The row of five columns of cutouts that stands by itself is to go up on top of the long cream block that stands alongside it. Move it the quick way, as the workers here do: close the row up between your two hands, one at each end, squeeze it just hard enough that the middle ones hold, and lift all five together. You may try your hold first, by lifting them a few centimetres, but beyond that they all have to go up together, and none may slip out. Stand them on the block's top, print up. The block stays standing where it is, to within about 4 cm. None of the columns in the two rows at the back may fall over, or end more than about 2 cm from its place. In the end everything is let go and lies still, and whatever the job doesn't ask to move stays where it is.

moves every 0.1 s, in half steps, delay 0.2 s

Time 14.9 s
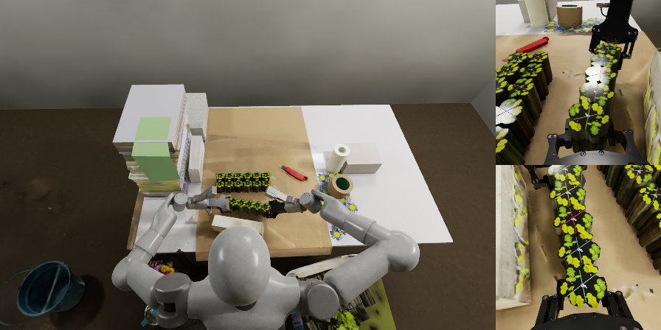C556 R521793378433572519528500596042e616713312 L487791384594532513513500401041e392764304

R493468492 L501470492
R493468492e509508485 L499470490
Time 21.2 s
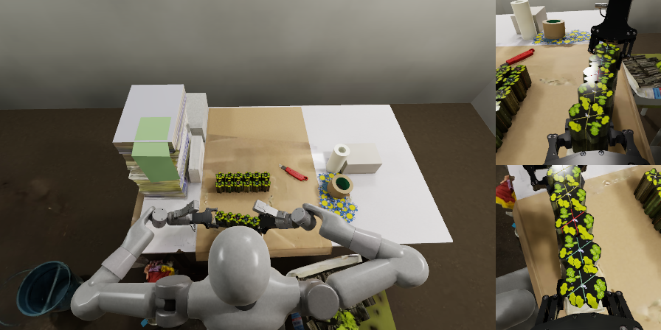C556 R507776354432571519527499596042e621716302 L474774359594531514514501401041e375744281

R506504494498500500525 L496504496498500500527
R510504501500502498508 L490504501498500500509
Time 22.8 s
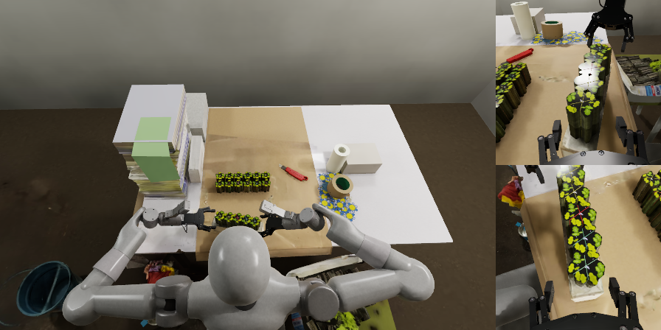C556 R513770351431570518526500597069e625718293 L466771356595530512513499401070e373737277

R510500501 L488502503
R510500503 L488500503
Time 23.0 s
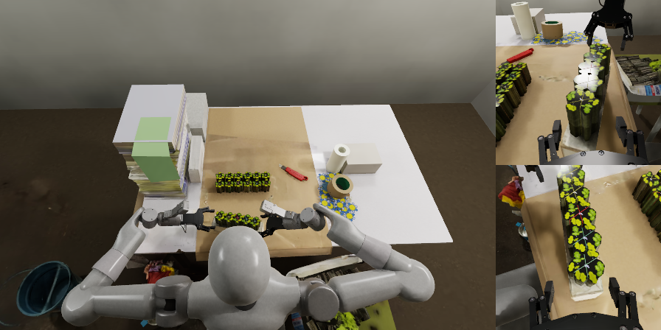C556 R513769350431570518525500597069e625718292 L465771356595530512513499401070e373737277

R510502501 L488500503
R510502501 L490500503
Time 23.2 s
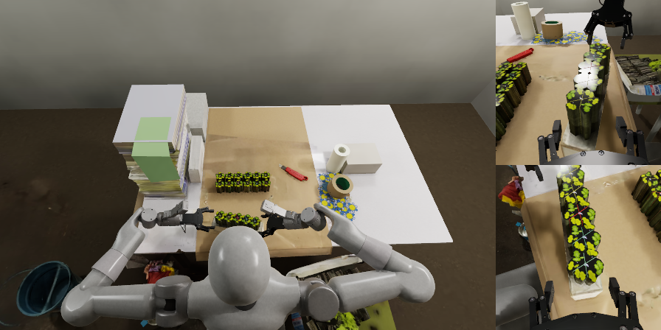C556 R514768350431570518525500597069e625719292 L464771356595530512513499401070e373736276

R510502501 L490502503
R510500501 L488502503
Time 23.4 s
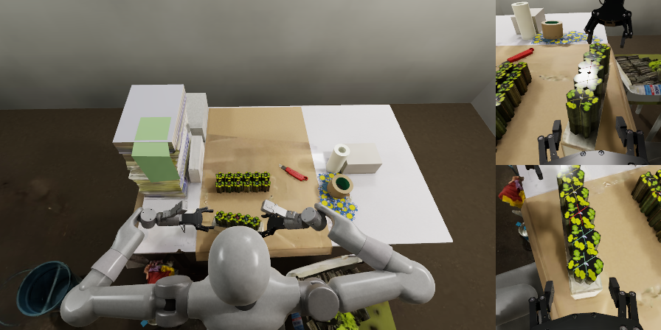C556 R514768350431570518526500597069e625719291 L464771356595530512513499401070e373736276

R510500501 L488500503
R510502503 L488500503
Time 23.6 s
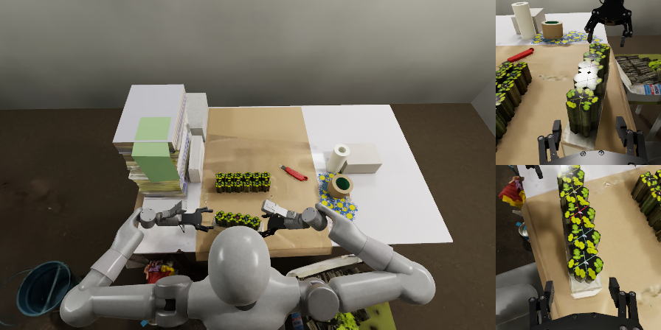C556 R515768350431570518526500597069e625719290 L463771356595530512513499401070e372736276

R510502503 L488500503
R508502503 L490502505
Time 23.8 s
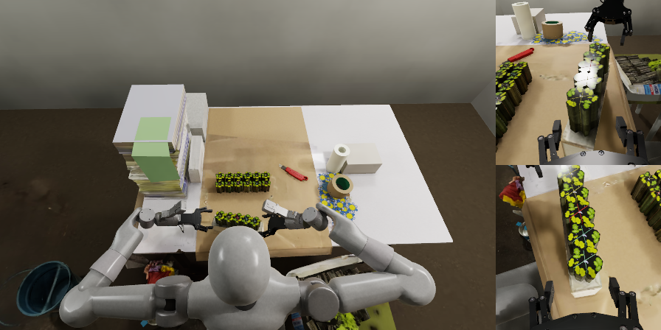C556 R515767350431570518525499597069e625719290 L463770356595530512513499401070e372735276

R506504504 L492502505
R506506504 L494502502
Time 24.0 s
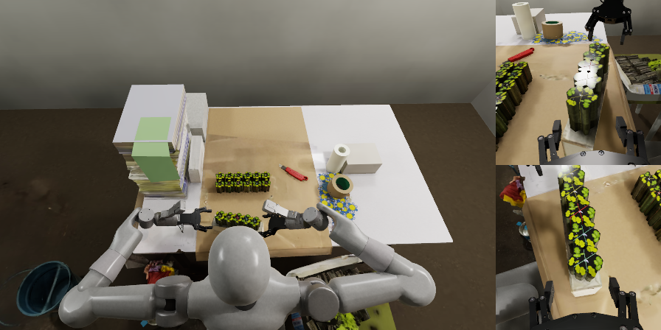C556 R515767350431570518525499597069e625719290 L462770356595530512513499401070e372735276

R506506504 L496502502
R506506504 L496502502
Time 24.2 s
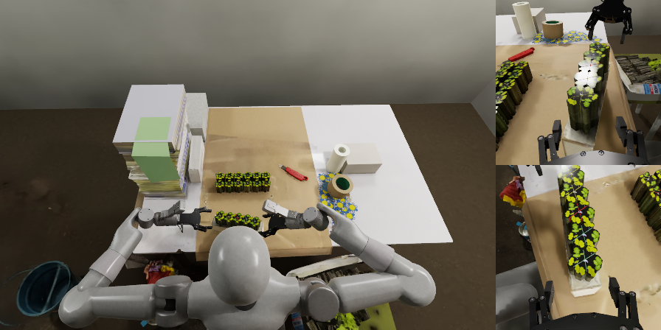C556 R516767350432571518525499597069e625719290 L462770356595530512513499401070e372735276

R504504502 L496502504
R504504500 L496502504
L496502502
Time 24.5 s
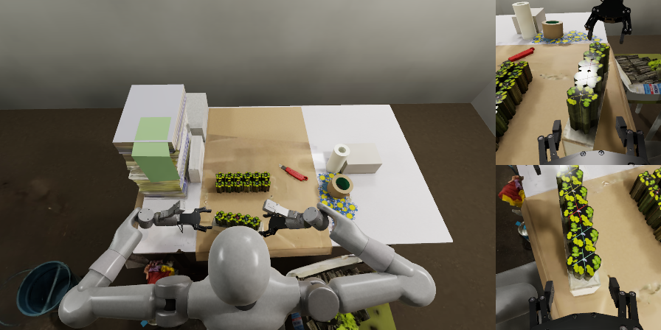C556 R516767350432571519526499597069e625719290 L462770356594530512513499401070e372735276

hold
hold
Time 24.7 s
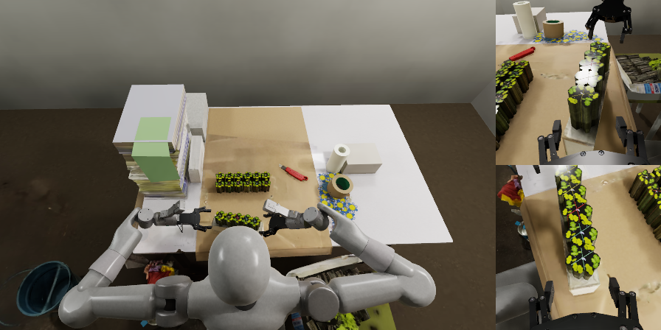C556 R516767350432571519526499596069e625719289 L462771356594531512513499401070e372735276

hold
hold
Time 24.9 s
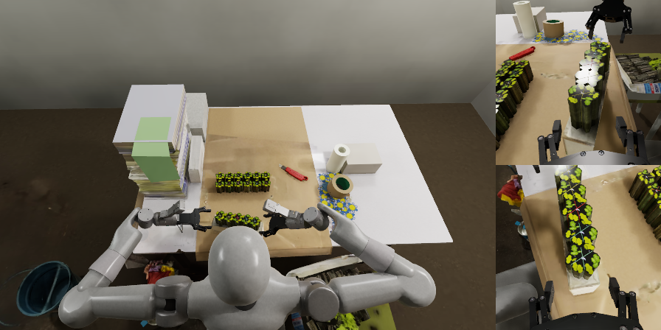C556 R516767350432571519526499596069e625719289 L462771356594531512513499401070e372735276

hold
hold
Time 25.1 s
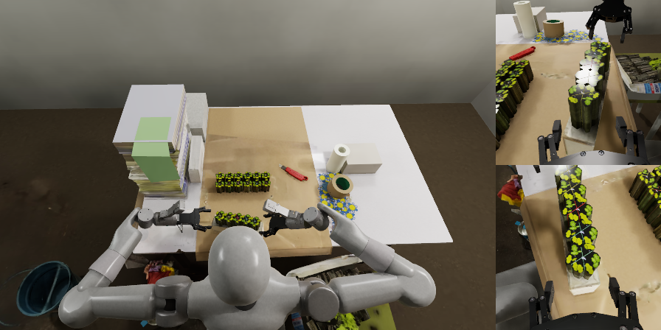C556 R516768350432571519526500596069e625719289 L462771356594531512513499401070e372735276

hold
hold
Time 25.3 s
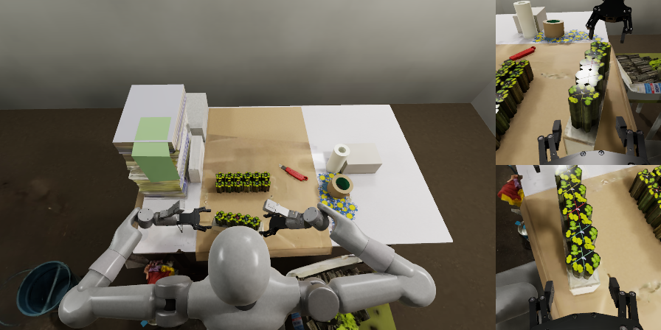C556 R516768350432571519526500596069e625719289 L462771356594531512513499401070e372735276

hold
hold
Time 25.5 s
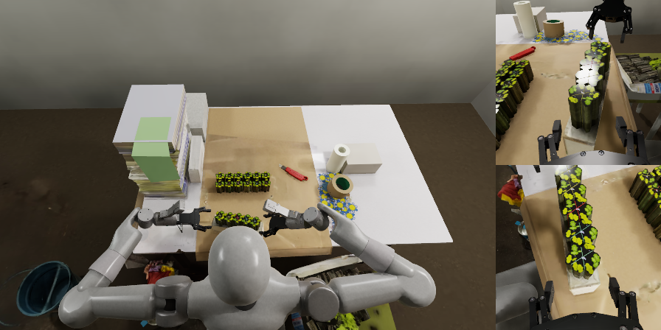C556 R516768350432571519526500596069e625719289 L462771356594531512513499401070e372735276

hold
hold
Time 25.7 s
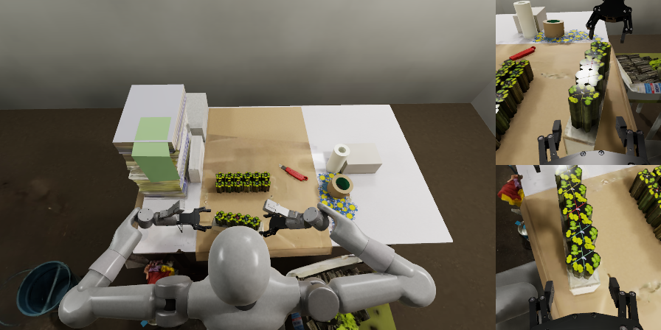C556 R516768350432571519526500596069e625719289 L462771356594531512513499401070e372735276

hold
hold
